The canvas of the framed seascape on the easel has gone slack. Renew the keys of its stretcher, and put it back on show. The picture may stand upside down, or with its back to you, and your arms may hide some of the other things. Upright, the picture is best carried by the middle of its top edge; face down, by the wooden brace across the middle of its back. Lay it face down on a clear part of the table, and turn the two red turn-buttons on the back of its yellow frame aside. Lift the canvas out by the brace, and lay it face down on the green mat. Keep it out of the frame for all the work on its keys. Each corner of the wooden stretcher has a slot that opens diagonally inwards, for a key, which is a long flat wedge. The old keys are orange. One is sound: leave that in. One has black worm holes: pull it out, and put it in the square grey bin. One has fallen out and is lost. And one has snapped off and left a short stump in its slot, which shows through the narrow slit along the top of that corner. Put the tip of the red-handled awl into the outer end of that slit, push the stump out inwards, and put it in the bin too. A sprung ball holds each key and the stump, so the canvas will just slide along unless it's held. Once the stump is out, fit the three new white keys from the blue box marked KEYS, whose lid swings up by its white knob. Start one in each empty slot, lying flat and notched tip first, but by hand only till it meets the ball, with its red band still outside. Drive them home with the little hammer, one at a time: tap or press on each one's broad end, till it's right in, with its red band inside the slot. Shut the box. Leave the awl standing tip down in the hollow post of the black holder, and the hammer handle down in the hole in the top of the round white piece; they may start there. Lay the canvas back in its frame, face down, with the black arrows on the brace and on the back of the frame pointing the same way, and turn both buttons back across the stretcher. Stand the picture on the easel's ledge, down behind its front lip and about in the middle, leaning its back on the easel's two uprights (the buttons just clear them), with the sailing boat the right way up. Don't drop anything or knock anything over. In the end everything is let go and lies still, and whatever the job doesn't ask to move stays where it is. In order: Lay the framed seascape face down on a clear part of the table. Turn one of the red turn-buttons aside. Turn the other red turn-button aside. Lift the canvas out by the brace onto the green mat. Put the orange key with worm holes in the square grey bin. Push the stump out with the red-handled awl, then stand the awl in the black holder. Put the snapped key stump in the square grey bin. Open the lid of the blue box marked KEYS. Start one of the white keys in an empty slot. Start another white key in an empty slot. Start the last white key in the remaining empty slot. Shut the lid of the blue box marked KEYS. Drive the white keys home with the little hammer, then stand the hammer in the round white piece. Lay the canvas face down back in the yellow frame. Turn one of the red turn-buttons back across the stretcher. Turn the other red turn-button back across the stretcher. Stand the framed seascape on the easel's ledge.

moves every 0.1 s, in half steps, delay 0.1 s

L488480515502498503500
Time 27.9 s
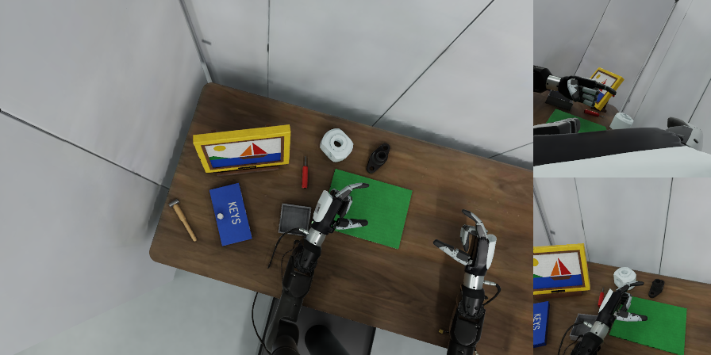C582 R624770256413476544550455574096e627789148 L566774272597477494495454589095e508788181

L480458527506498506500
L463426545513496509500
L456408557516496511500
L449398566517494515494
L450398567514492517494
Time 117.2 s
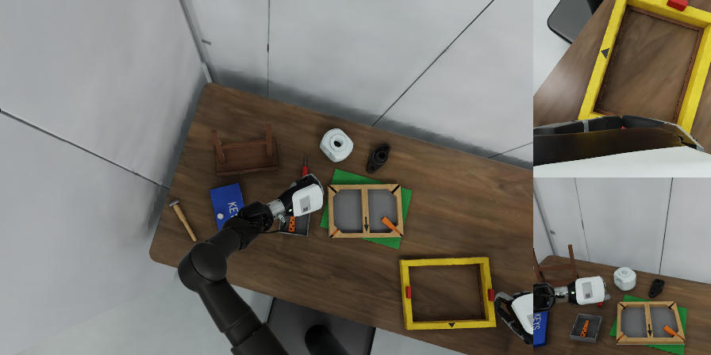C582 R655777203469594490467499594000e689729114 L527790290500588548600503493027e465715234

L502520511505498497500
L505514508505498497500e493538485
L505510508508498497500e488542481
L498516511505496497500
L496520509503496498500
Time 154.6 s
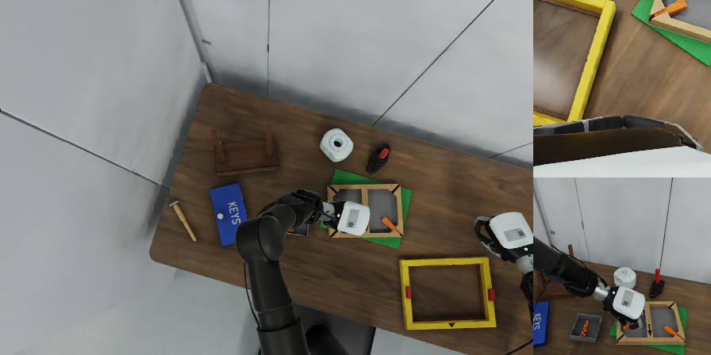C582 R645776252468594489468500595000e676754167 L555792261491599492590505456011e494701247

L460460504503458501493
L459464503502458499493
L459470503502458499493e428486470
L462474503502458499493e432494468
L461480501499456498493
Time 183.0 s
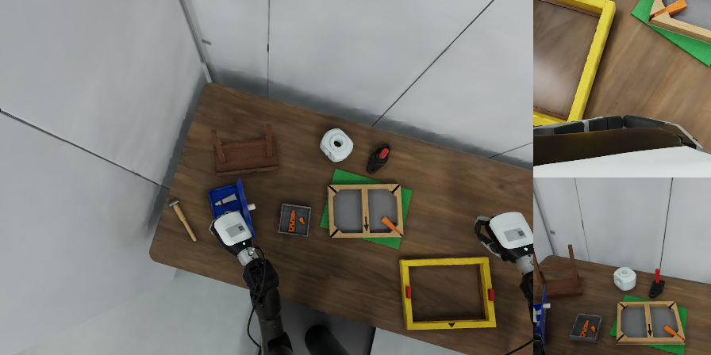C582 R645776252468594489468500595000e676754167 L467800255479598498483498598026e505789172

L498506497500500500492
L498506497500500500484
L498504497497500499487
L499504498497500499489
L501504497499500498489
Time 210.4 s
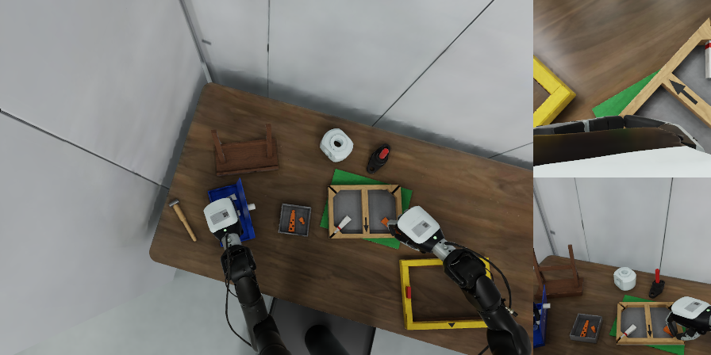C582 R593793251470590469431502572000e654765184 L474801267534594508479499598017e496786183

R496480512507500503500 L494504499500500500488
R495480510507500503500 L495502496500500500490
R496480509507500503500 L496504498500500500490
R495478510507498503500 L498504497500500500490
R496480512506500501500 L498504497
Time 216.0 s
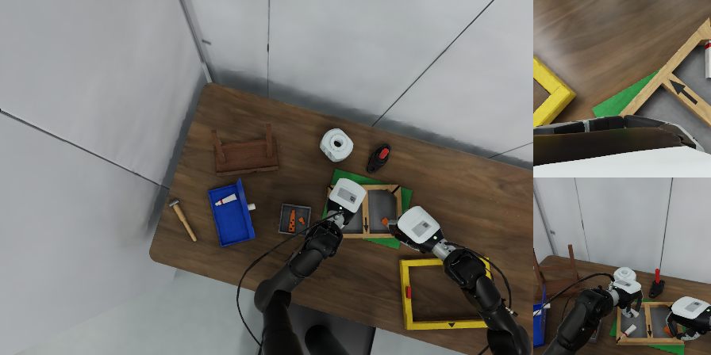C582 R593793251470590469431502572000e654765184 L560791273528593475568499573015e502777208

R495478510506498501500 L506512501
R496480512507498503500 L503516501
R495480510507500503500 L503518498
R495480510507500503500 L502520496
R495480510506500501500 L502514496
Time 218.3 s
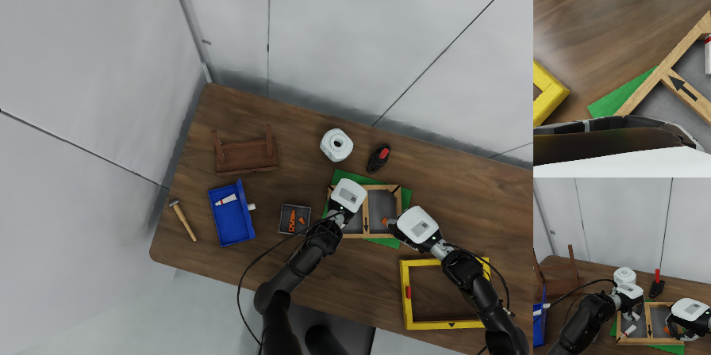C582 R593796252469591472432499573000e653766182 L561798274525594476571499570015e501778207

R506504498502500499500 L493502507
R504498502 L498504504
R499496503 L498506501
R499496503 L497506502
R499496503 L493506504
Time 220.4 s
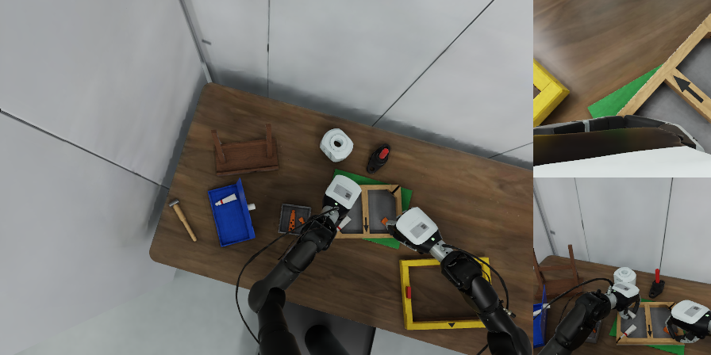C582 R593797252470591473431499572000e655766182 L558799276525594476572499570015e498777208

R499498503
R499498503
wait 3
L498500501500500500514
hold
hold
L502500499500500500493
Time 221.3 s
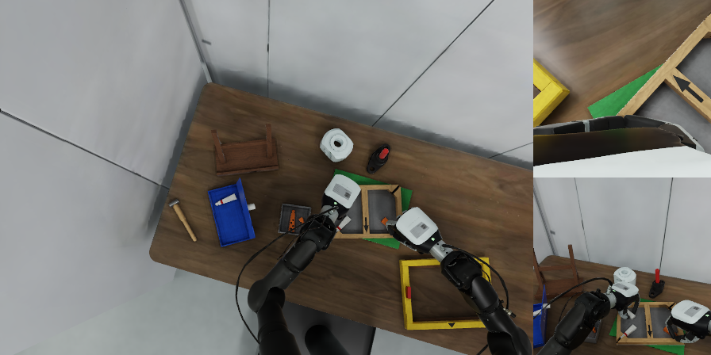C582 R593797252470591473431499572000e655766182 L557799276525594476571499570017e497777208

L502500499500500500493
hold
hold
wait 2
L505496497500500500514
L508494495500500500514
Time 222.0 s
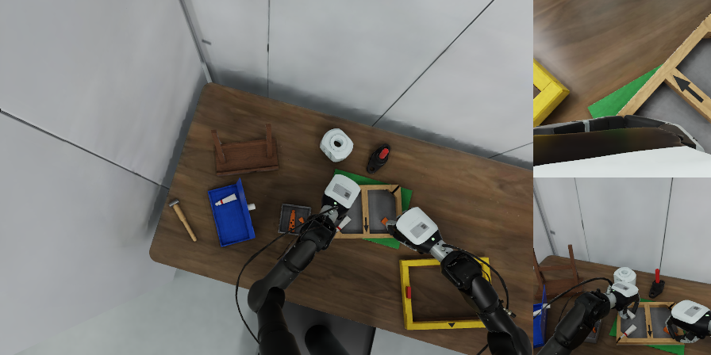C582 R593797252470591473431499572000e655766182 L557799276524594476571500570017e497777208

L505496497500500500507
L506498498
L503498498
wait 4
R499486506503500501500 L501478502
R496472512506500501500 L497456502
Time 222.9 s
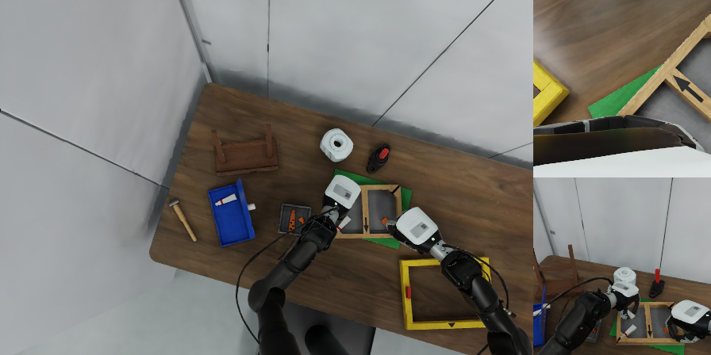C582 R593797252470591473431499573000e655766182 L557799276524594475571500571021e497776209

R495456508506498501500 L491440513505498497500
R496444505506498501500 L485436521510494494500
R495450503 L467444533513486491500
R497462502 L455448541515482490500
R497474499 L454458539513484491500
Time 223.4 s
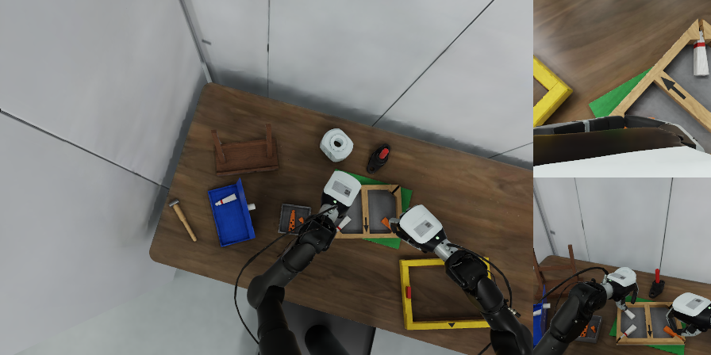C582 R593790253469592475432497573000e655763184 L555786279529594481567494574021e497774212

R497484499 L447462536513482491500
R499492498 L441464531513480491500
R498494497 L437462531513480491500
R498494497 L433464529512482492505
R498496497 L429466526509480492505e488504489
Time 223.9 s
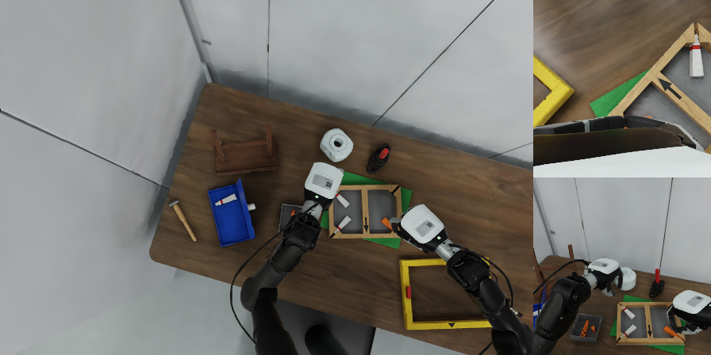C582 R593788253470592475431497573000e656763185 L543777287538592496555481581022e492774211

R496496498 L427466523507480493500e492504488
R499496498 L426470519506480494500
R499496498 L427472516507482496500
R498496497 L426476514505482497500
R496494498 L420476513505480497500
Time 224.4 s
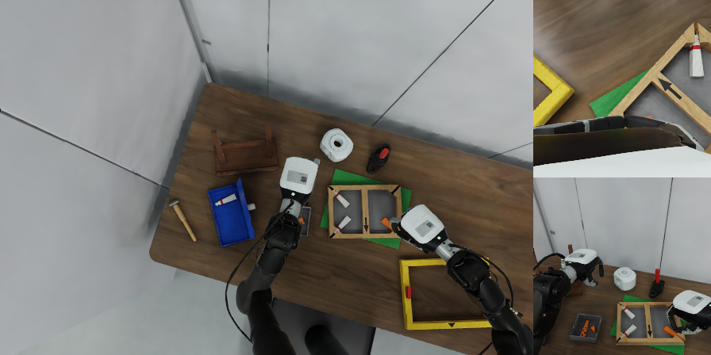C582 R593788253470592475431497573000e656763185 L527769292543590508541473587023e489774209

R497496499 L421478510505480497500e487500491
R499496498 L422480507502482496500e493502493
R496496498 L421484506501480497500
R496494498 L419486504501480497500
R496494498 L418488502500480500500
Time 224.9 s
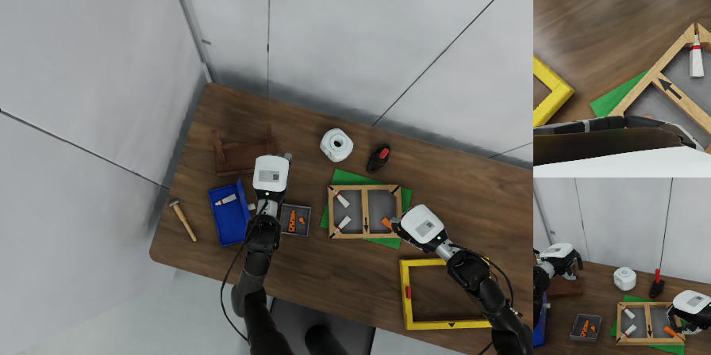C582 R593788253470592475431497573000e656763185 L510764294544588517525470592023e485773208

R496496498 L415492500497478499505
R499496498 L415494497497478499505
R496496498 L414496496497478499500e488498493
R496496498 L414502491496478500500e495502492
R496496498 L419508488496478500500
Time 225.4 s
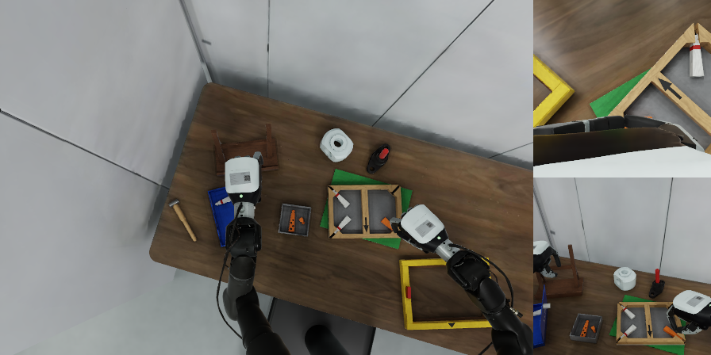C582 R593788253470592475431497573000e656763185 L491761294541588524509470595025e480772207

R498496497 L423512487496478500500
R496496498 L424524482493476500500
R499496498 L424530477490472499500
L441530478490478499500e516512492
L452540476490478499500e531518492
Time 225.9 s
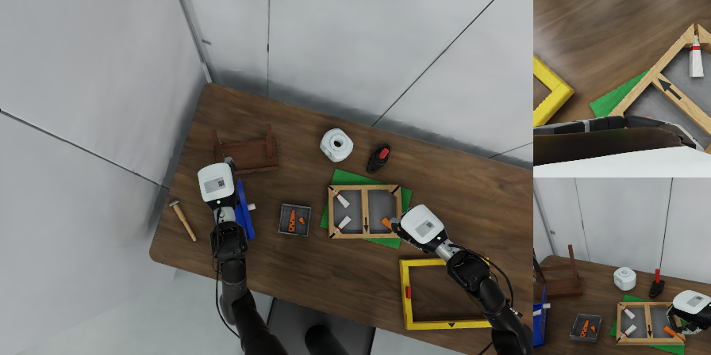C582 R593787253470592475431497573000e656763185 L474765291536589527490475596025e479773204

L459550474489476498500
L481542481491484496500
L490550478489486498500e544522491
L492562472487480499500e562528489
L502556477491486496500
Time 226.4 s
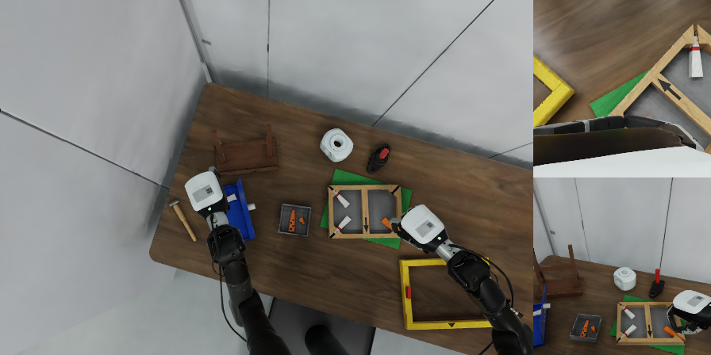C582 R593787253469592475431497573000e656762185 L464774285530592526472482594025e486776202

L517552482492490495500
L515546483493490497500e561518494
L515546483493490497500e567516497
L520540490495494496500
L517528494496496498500
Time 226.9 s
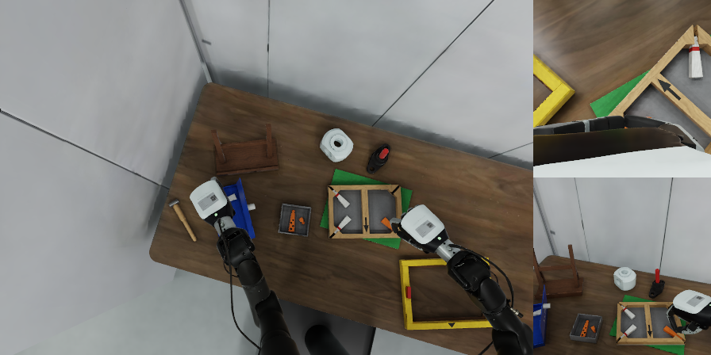C582 R593787253469592475431497572000e656762185 L466785281529593523463489592025e498781200

L507518496e539504506
L505514497497498499500e540502507
L509514499499496498500
L512514500
L508514497499498498500
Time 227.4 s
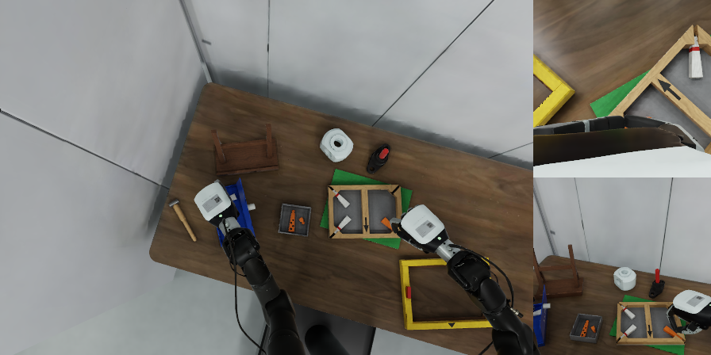C582 R593787253469592475431497572000e656762185 L468789279529593521460492591025e506782201

L507514496e530500502
L504514495498496501500e531500504
L507508500
L505502504
hold
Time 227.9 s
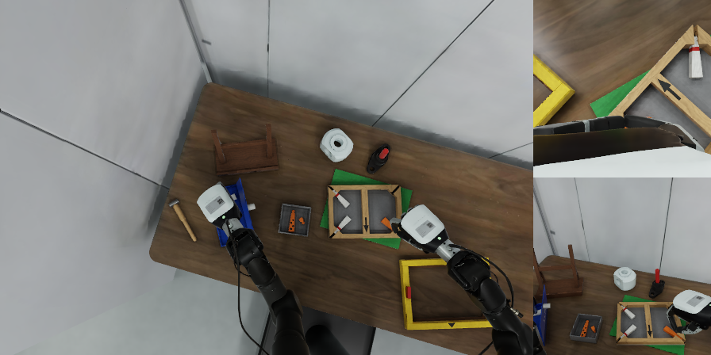C582 R593787253469592475431497572000e656762185 L470792278529593521458493590025e511782200

hold
hold
hold
L498514501
L497530499
L501528497
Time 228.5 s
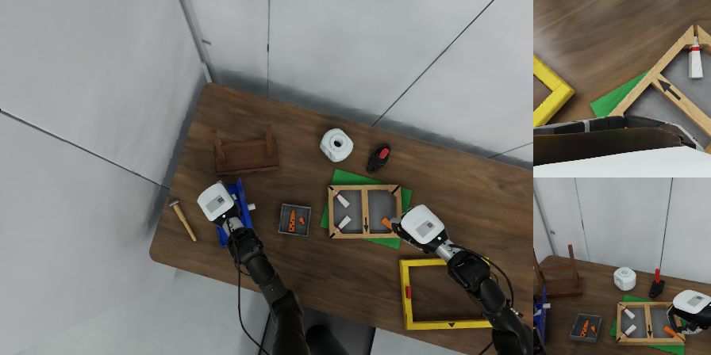C582 R593787253469592475431497572000e656762185 L469792279528593522458491590025e511782200

L500530493
L500526496
L500524496e515502493
L501524494e516502495
L503522493
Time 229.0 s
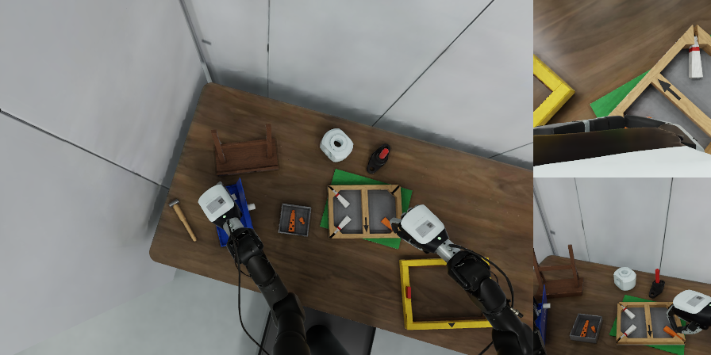C582 R593787253469592475431497572000e656762185 L469798279528594521458492590025e512783198

L503516498
L502510496
L501506497
L498506497500500500492
L493506497500500500492
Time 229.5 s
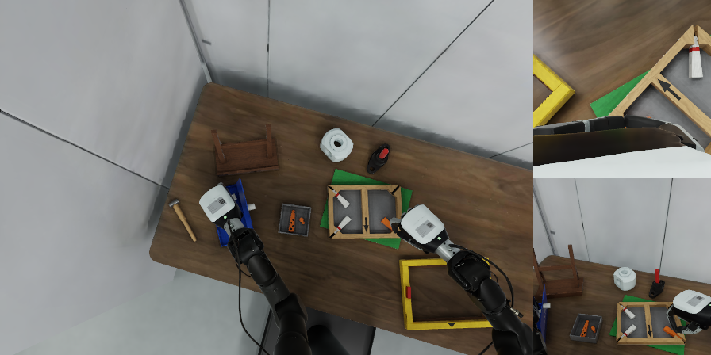C582 R593787253469592475431497572000e656762185 L469800279528593522458492590025e514783198

L495508496498500501489
L500510496498500501492
L500508496500500500485
L495506496499500498488
L497504495497500499491
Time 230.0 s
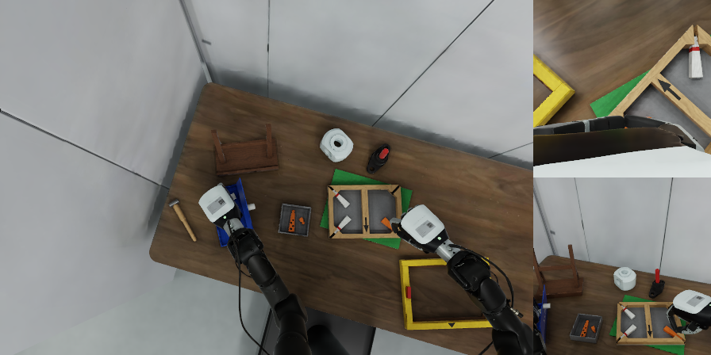C582 R593787253469592475431497572000e656762185 L469800279528593522458491590014e513783198

L497506495497500499491
L500508496497500499491
L500506496
L500506496
L500506496
L501508494
L501506494
L500506496
L500506496
L500506496
L500506496
L500506496
L500506496
L500506496
L501480497
L501456497
L489434509503508498491
L477418524511518498491
L461412528512526497491
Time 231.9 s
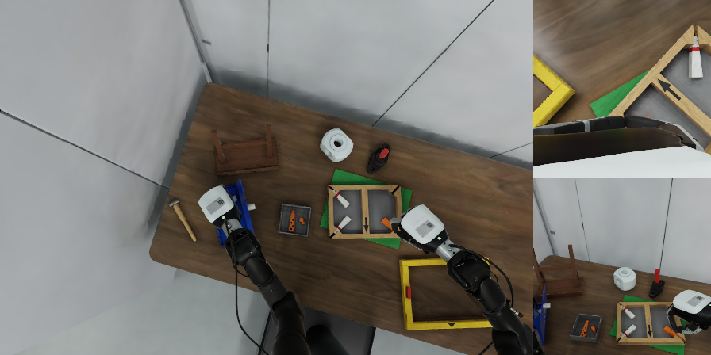C582 R593787253469592475431497572000e656762185 L470796278533593517462497592014e510782200

L452416526510532496491
L457420518508534497491
L468424509508534497491
L485428498506536498491e344460460
L488440484502536503491e347452451
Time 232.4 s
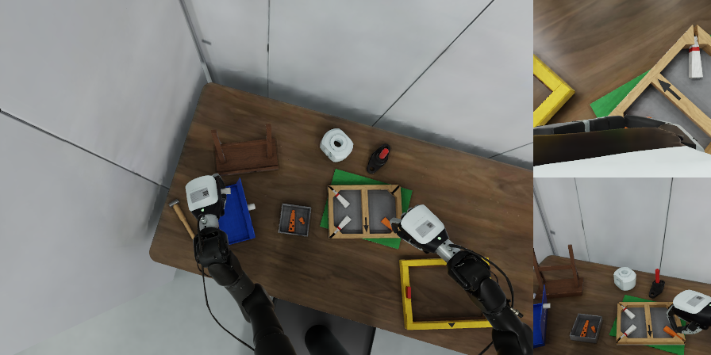C582 R593787253469592475431497572000e656762185 L467779282546588511492492599014e488776204

L495450470499534506491
L510448467502534503491
L528450466503536501491e419454466
L537454462504538502491e430456469
L520470475503522505491
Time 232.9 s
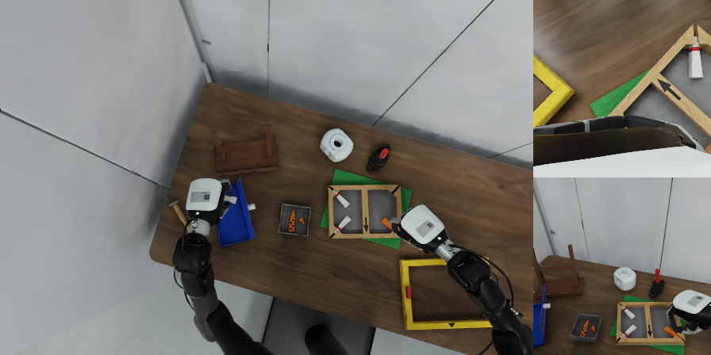C582 R593787253469592475431497572000e656762185 L473768274550586495524492597014e463766195

L525474477502520503491
L546470468503528498491e460468478
L544472469504528500491e455464474
L539478468502524503491
L547478463501526502491
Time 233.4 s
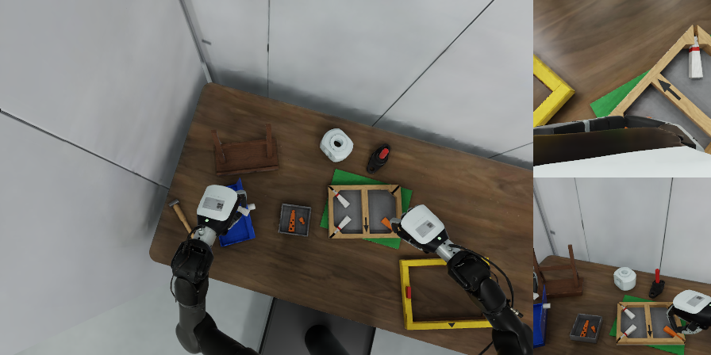C582 R593787253469592475431497572000e656762185 L482763267549586485544491589014e454760190

L555476463502526499491e469468484
L557478463503526498491e464462480
L555484460503526501491
L559486455503526501491
L565486456503526498491e477470493
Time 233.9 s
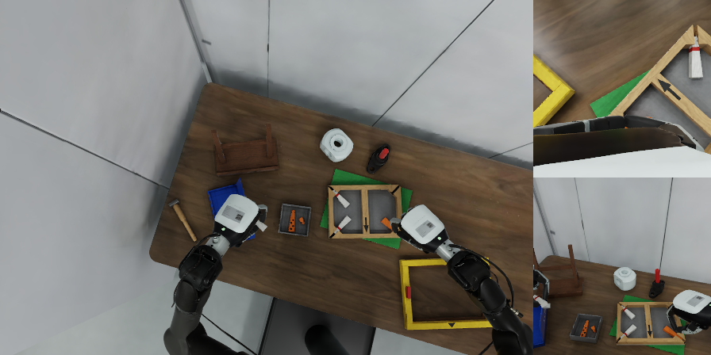C582 R593787253469592475431497572000e656762185 L494759257546585474562490578013e448754187

L566486455502528499491e473462496
L562490456501526502491
L540492474503516501491
L548492474503516498491e482470502
L559492467504522495491e480464506
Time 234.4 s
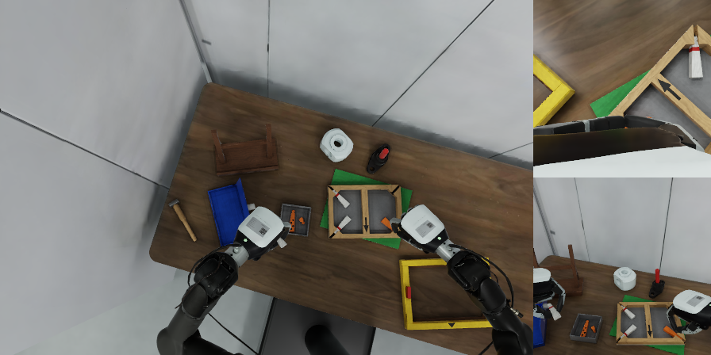C582 R593787253469592475431497572000e656762185 L507758248541585466575490565013e445750187

L565496454502526499491
L544498469502518499491
L550494470505518497491
L561496466505522497491e504494521
L572498456504526495491e507496529
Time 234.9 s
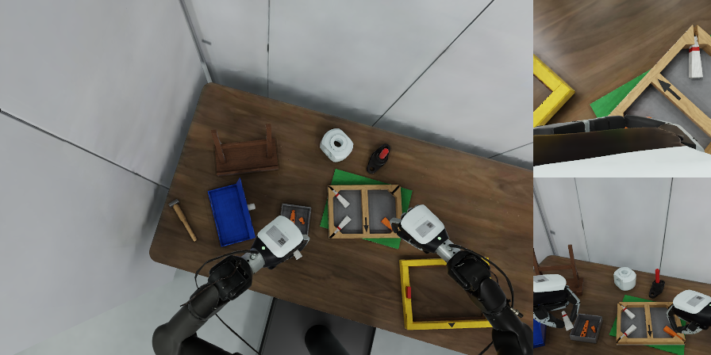C582 R593787253469592475431497572000e656762185 L518758240535585460584489553013e444746189

L548496472502516496491
L548498474505516497491
L561504468507520496491
L575506457506526494491
L553500471504518495491e518510529
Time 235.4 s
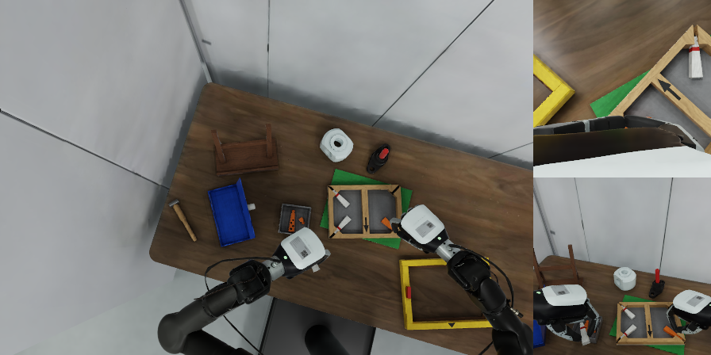C582 R593787253469592475431497572000e656762185 L530761232529585457591489539013e447748194

L549506473505518497491e520512528
L555518472506520498491
L568522461505524497491
L568532461507526496491
L564538466510528496491
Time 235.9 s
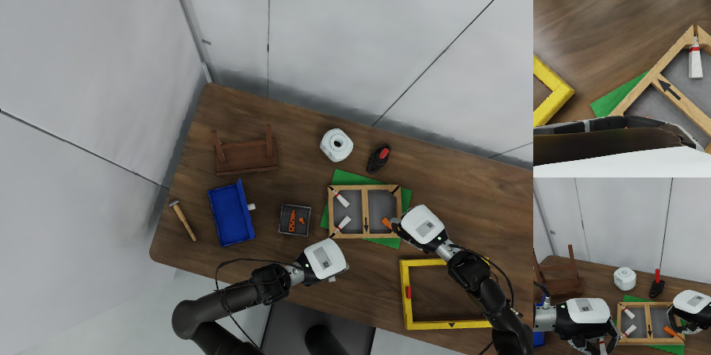C582 R593787253469592475431497572000e656762185 L542767226522587455596488525013e453754199

L551534472505522497491
L541542483506518498491e527526504
L534556490510518501491e524524497
L525544491506514498491
L515546498504510500491
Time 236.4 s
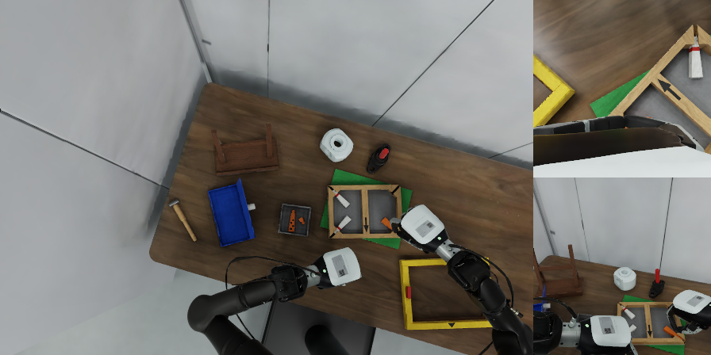C582 R593787253469592475431497572000e656762185 L550779222513590459599490508013e461762200

L505556508510508501491
L502562511508508502491
L502552503503506501491e490490499
L504540502502504499491e485480510
L498532501
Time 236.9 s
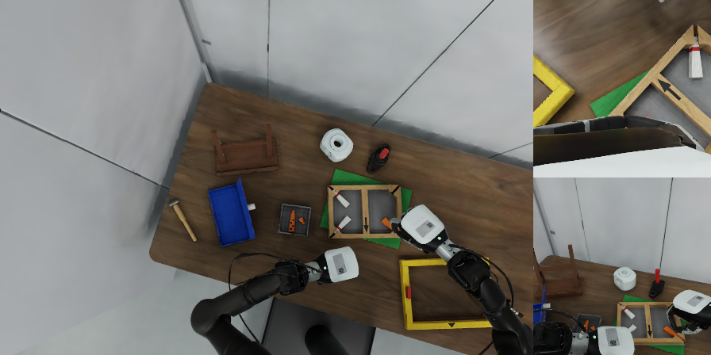C582 R593787253469592475431497572000e656762185 L551793223508593464600492502013e462764197

L499524506504502500491
L503516505e489480516
L506508498e486472523
L503506501
L503504505
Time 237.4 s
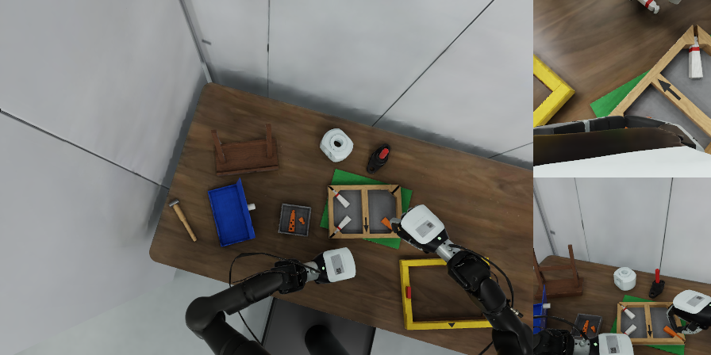C582 R593787253469592475431497572000e656762185 L550800223507593465600493500013e459761199

L508506505
L510506501e497482521
L511506498e493476526
L504502500
hold
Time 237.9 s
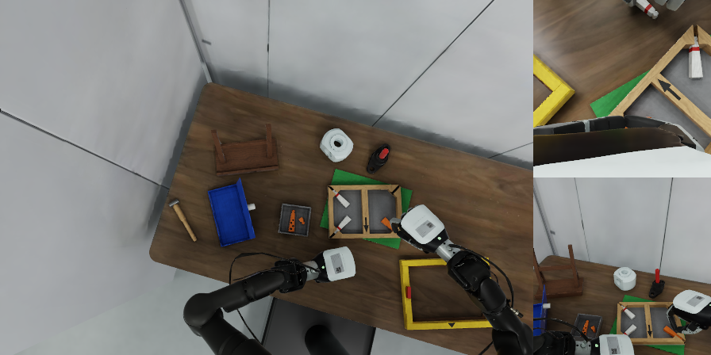C582 R593787253469592475431497572000e656762185 L551802224508593465600491500013e458758201

hold
hold
hold
L501500502501500502514
L501500502501500502505
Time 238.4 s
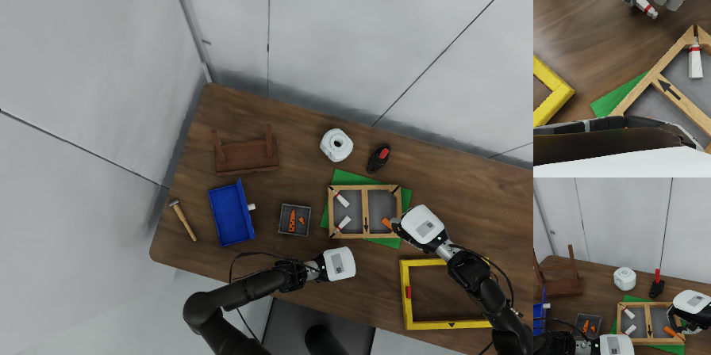C582 R593787253469592475431497572000e656762185 L551802224508594466600491500013e458757202

hold
hold
hold
hold
L497496499500500500518
L496492498500500500518
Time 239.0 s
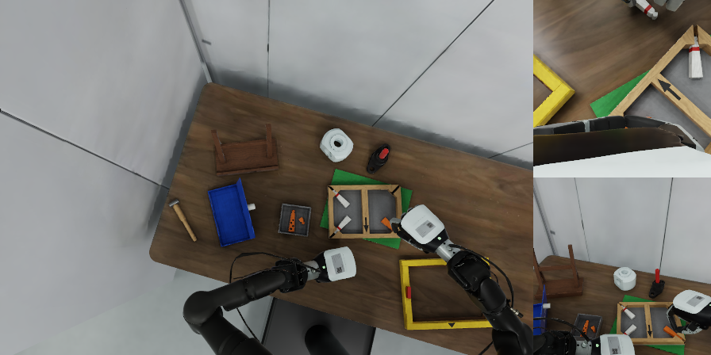C582 R593787253469592475431497572000e656762185 L551802224507594466600492500016e458757203

L496492498499500498511
L497494499499500498505e493488507
L501496497e495490508
L501496497
L501494497
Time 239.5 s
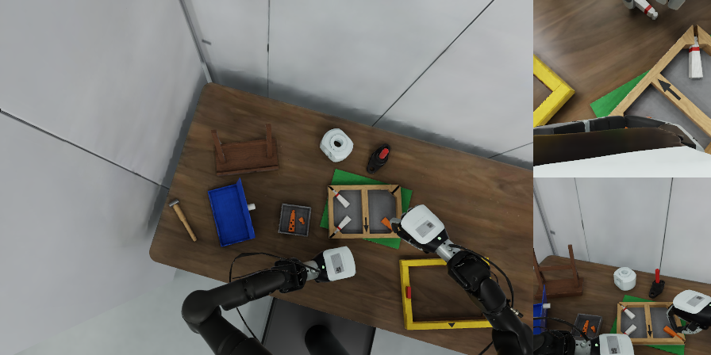C582 R593787253469592475431497572000e656762185 L551801224507594466600493500025e457756203

L501494497
L501496497
L502496496
L503494498
L503494498
L502496496
L502496496
L502496496
L502496496
L503496498
L502474499
L502452499
L501444509502498499500
L503446519504496500500
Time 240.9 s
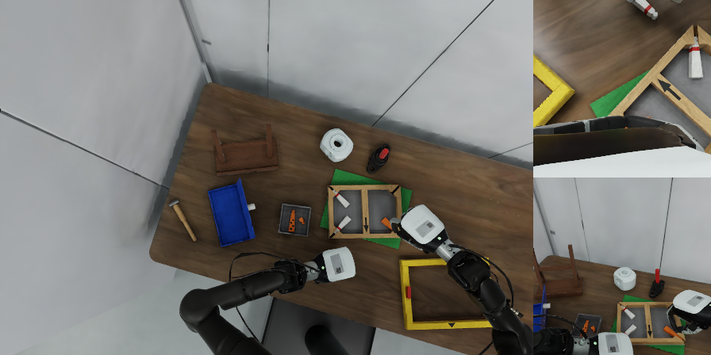C582 R593787253469592475431497572000e656762185 L550798224507593464600493501026e456754205

L502458544503488501500
L500464564502480499500
L501474554503484498500
R485502491500494500514 L501478557503484501500
R472504482500486500507 L503476564501480502500
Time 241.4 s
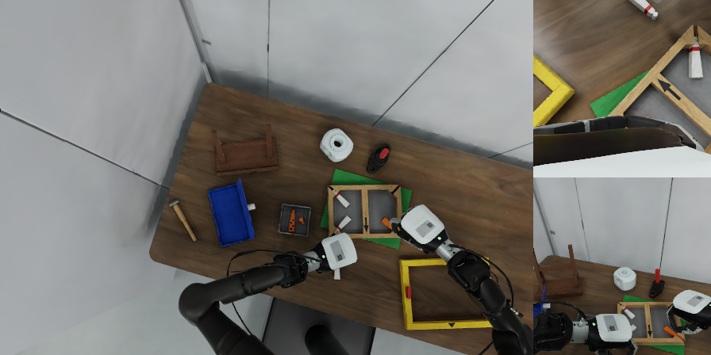C582 R593787253469592475431497572001e656762185 L549790234510594466599494513026e457751209

R464504478502482499500 L505472575501476502500
R455508470502478499506 L506468577502476499500
R448508467502474499507 L508468576501476497500
R447508465502472499500 L506468577502476499500
R447508465502472499509 L506468577500476500500
